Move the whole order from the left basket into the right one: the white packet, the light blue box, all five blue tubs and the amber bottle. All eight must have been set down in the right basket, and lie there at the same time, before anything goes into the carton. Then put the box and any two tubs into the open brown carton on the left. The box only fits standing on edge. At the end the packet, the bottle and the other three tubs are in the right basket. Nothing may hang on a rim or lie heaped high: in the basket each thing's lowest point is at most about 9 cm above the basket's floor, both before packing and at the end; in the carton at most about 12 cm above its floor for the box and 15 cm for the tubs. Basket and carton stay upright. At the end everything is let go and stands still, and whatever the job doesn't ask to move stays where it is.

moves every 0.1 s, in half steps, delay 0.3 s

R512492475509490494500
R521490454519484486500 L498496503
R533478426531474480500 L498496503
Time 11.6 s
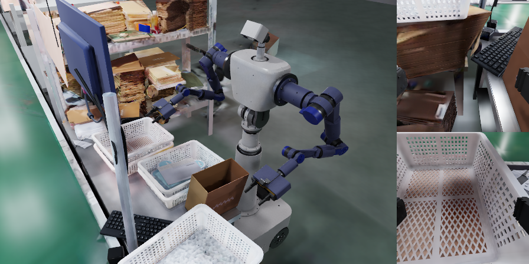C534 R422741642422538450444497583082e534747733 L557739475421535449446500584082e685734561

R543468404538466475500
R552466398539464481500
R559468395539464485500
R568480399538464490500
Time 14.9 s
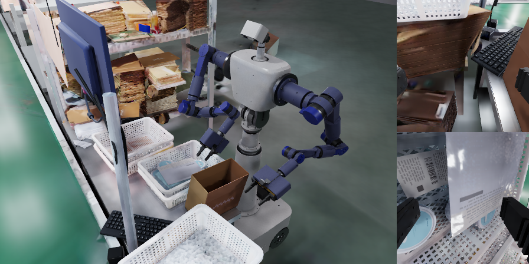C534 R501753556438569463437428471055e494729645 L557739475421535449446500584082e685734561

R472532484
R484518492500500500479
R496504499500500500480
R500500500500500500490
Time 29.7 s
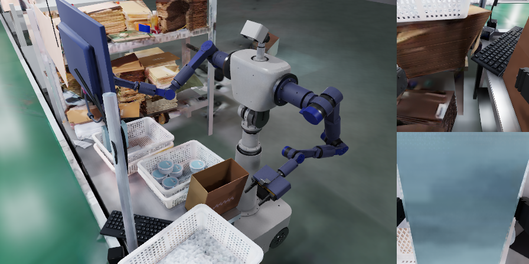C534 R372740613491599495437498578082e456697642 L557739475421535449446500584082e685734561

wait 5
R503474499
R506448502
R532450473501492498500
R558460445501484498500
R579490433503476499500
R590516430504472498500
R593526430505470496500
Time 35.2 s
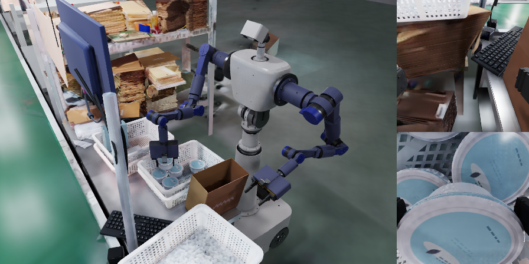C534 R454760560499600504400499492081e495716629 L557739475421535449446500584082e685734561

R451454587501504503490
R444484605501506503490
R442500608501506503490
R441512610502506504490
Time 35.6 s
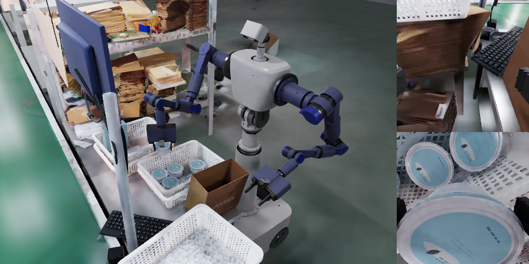C534 R448741571497600504400498493081e490716631 L557739475421535449446500584082e685734561

R441514610503506502490
R441514610502506501490
R442516608501506503490
R442518608502506504490
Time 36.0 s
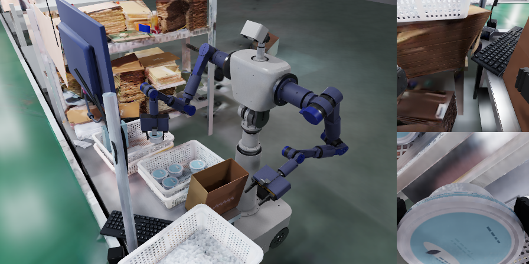C534 R436743595496600505400496497081e482724644 L557739475421535449446500584082e685734561

R443530606503506502490
R445540603502506501490
R453566584e511534556
R463592562502504501490e526538547
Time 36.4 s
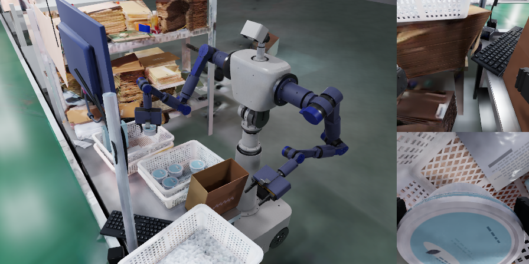C534 R424747618495600507400495501081e477731658 L557739475421535449446500584082e685734561

R479598534
R491596518
R496570507
R499546502
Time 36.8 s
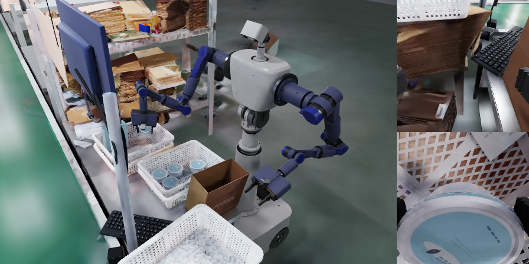C534 R415767631493600507400493503081e479738669 L557739475421535449446500584082e685734561

R498520499500500500514
hold
hold
hold
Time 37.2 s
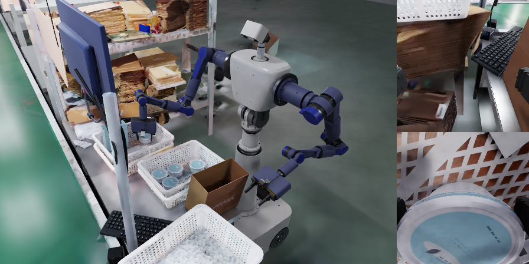C534 R414775632493600507400493503082e482740672 L557739475421535449446500584082e685734561

hold
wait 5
R503478488
R506454477
R513422470
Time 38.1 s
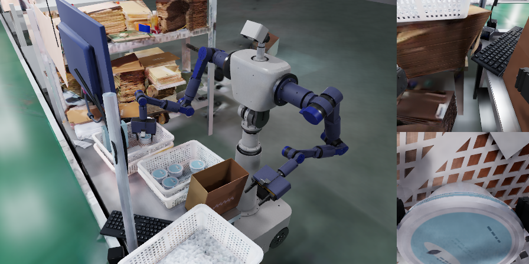C534 R414775632493600507400493503084e482740671 L557739475421535449446500584082e685734561

R521400466
R546412449498512499500
R569428433498522499500
R583454423498528496500
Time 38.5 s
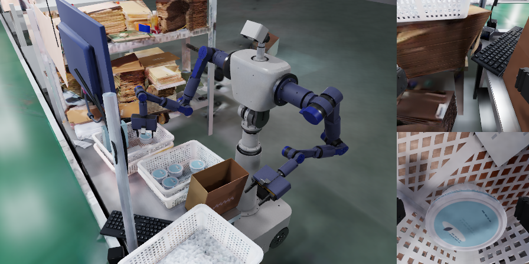C534 R417760627495600508400494504084e480736664 L557739475421535449446500584082e685734561

R591472422497532493500
R594484421496534495500
R596492422498536496500e598480419
R598494422497534493500e606474417
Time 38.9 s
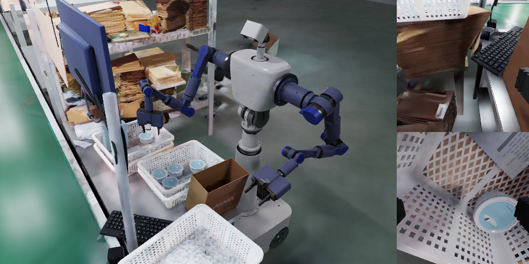C534 R434749611499600507403497526084e487731650 L557739475421535449446500584082e685734561

R600492420497536493500
R598494419496536495500
R598496419496534495500
R598510422499534494500
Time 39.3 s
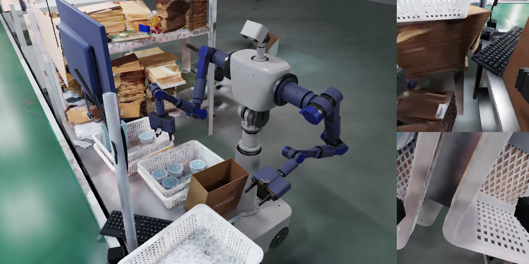C534 R454747595504600505415501553084e506727635 L557739475421535449446500584082e685734561

R557510454499518497500e542490487 Le500500500
R514502490e492508509 Le500500500
R540512469499514497500
R540510469499514497500e519500501 Le500500500
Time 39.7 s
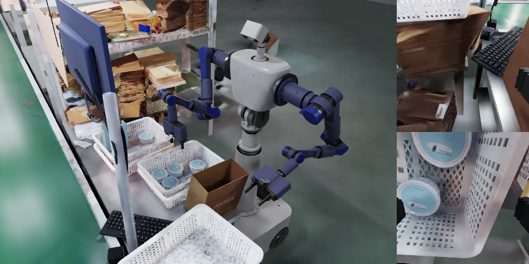C534 R473749580508600502428504570084e521722628 L557739475421535449446500584082e685734561

R545534465498510499500
R530534477498508499500e513514513 Le500500500
R543542469499510497500
R537558470500510500500
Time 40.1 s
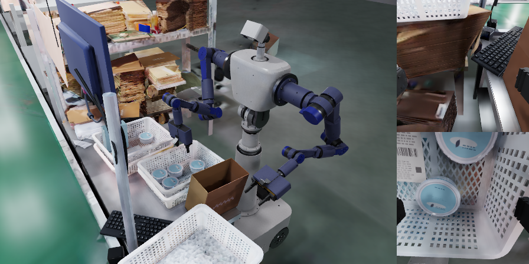C534 R479752574508600500436505577084e524723629 L557739475421535449446500584082e685734561

R527560482e503522524
R512534493e489518519
R503510499
hold
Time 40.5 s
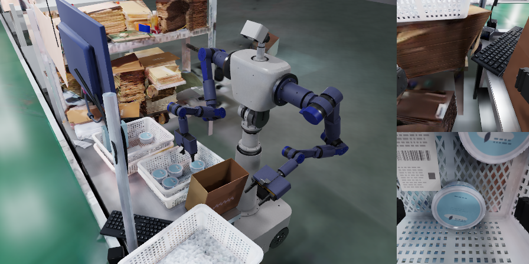C534 R486763569510600499440507580084e528725631 L557739475421535449446500584082e685734561

hold
R504528498
R509556497501500503500
R510564499
R507566500e482530534
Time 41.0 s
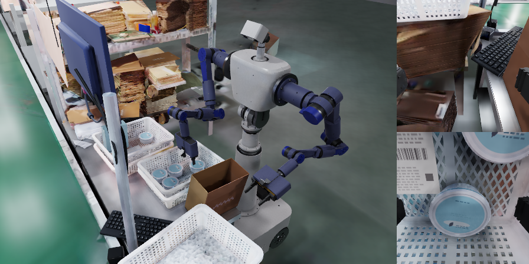C534 R487766568509600499440506579084e527728634 L557739475421535449446500584082e685734561

R518550509e482534541
R528534523
R525514520
R522506517
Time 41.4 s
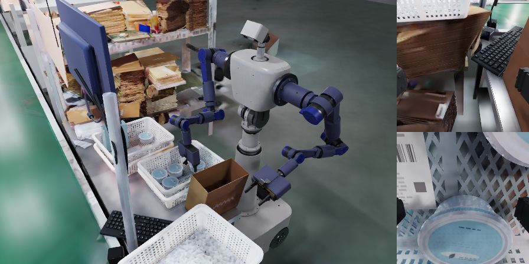C534 R489780569508600500440505580084e528732639 L557739475421535449446500584082e685734561

R517502514e495516521
R513500509e487514520
R504500505499500502481
R501502503500500500481
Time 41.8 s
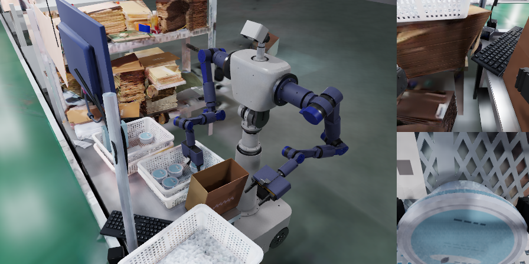C534 R495782573509600500440506580084e529736644 L557739475421535449446500584082e685734561

R502502501500500500483
R501500498500500500483
R500500500500500500483
hold
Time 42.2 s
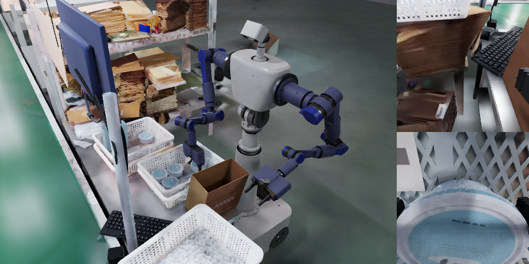C534 R495781574508600500440505580082e527736645 L557739475421535449446500584082e685734561

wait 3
R497470501
R497440501
R477414502
R457398503
R428408521501502503490
R408426540
R402438550501504503490
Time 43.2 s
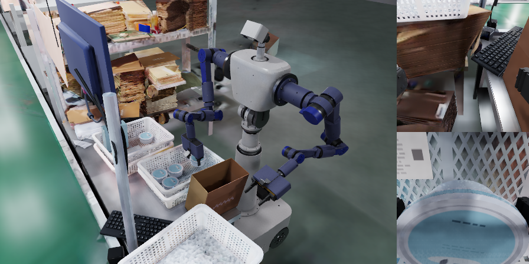C534 R491765574508600500439505579082e523734642 L557739475421535449446500584082e685734561

R399444553502504504490
R397446556
R396448558501504503490
R394448557502504504490
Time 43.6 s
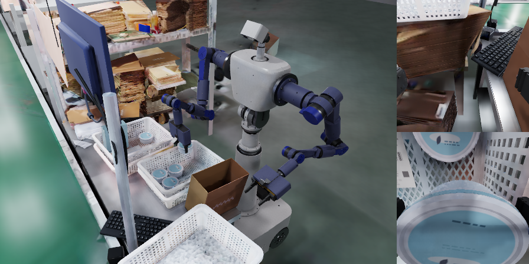C534 R468749586506600501441503580082e508729637 L557739475421535449446500584082e685734561

R398450555501504503490
R399466557501504503490
R396484562501504503490e445478499
R408532558e473498508
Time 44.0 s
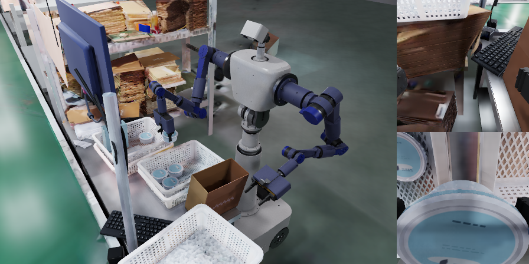C534 R449739596504600502441501581082e498725635 L557739475421535449446500584082e685734561

R424572548501504503490
R452604535
R474620524
R486614517e532530517
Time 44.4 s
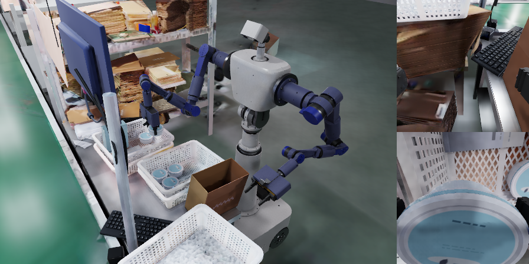C534 R427747609501600502444499583082e492724636 L557739475421535449446500584082e685734561

R490602515e528522512
R496574507
R497546501
R500522500501500498514
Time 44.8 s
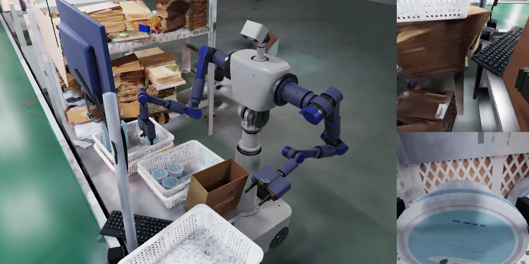C534 R424770612502600502444499583082e496730641 L557739475421535449446500584082e685734561

R500506500
hold
hold
hold
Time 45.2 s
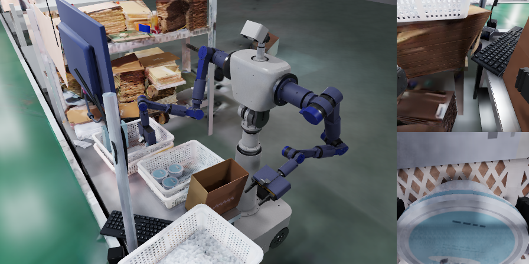C534 R424775612503600503444499583084e497731642 L557739475421535449446500584082e685734561

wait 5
R493478496
R487454491499502502500
R490420493499506502500
R498396499499510502500
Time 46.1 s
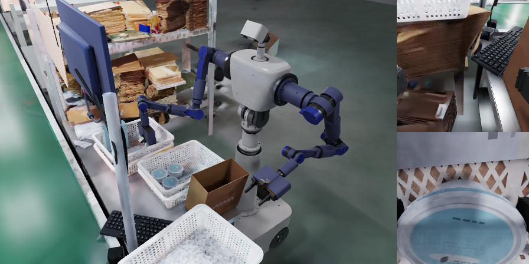C534 R423772612503600503444499583084e495729640 L557739475421535449446500584082e685734561

R528402480495518504500
R558418460495524504500
R582450442495524504500e583474445
R594478435496524507500e603482454
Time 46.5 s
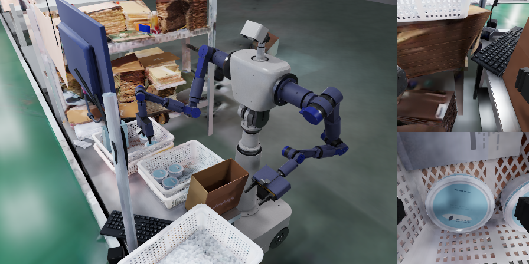C534 R424754610501600501452500588084e496725635 L557739475421535449446500584082e685734561

R603496432495524504500
R602502431495522504500
R558502460497510501500e539510507 Le500500500
R560506461497512501500e530516516
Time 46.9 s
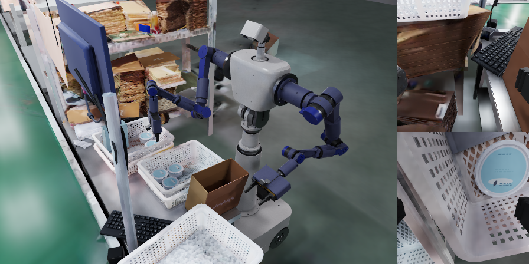C534 R445747596496600497473502596084e512722628 L557739475421535449446500584082e685734561

R539506474498512503500e519516515 Le500500500
R559506462498510503500
R542504473499510502500e519510511 Le500500500
R518500488e484516516 Le500500500
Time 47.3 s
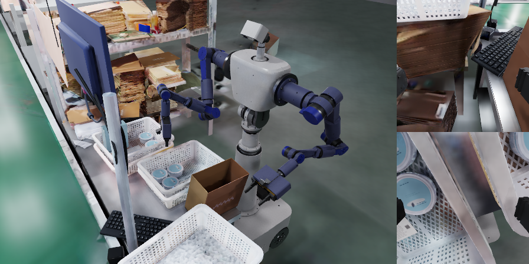C534 R457748588494600496482503598084e521723629 L557739475421535449446500584082e685734561

R539514471499510502500
R538514472499510502500e515512513 Le500500500
R557516459499510502500e523512516
R568540442497518505500
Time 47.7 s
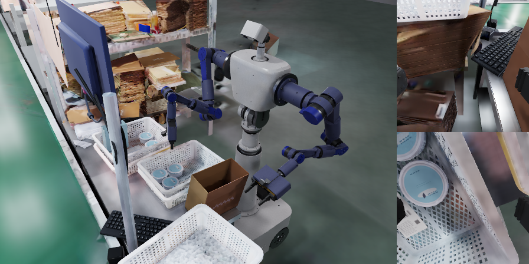C534 R465750582493600495489504599084e526726631 L557739475421535449446500584082e685734561

R542532463496508502500e515514517 Le500500500
R540536462499508502500e499516519
R534550460501510503500
R524552468499504502500
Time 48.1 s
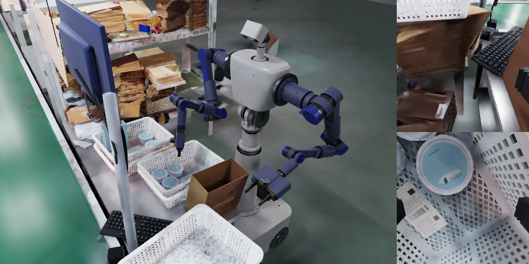C534 R476756573491599494499506600084e531727634 L557739475421535449446500584082e685734561

R511528483e489512512
R502506497e480510508
hold
hold
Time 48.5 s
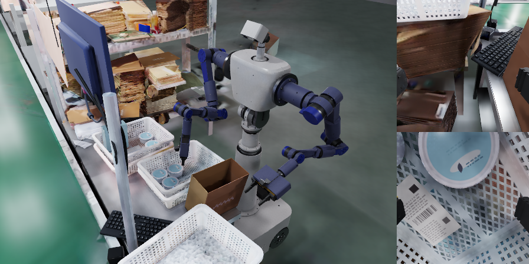C534 R480764567490599494502507600084e532729636 L557739475421535449446500584082e685734561

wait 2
R499528497
R499556494
R498566496
R497566498e474524528
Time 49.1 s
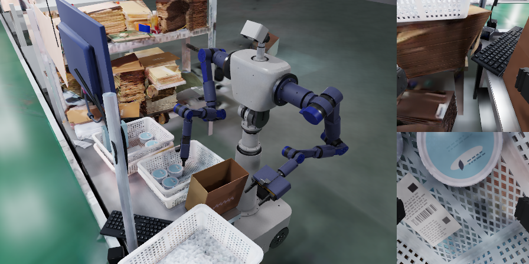C534 R479766567489599493502507600084e530731638 L557739475421535449446500584082e685734561

R481550499e458520523
R462534503
R464514500
R470504502
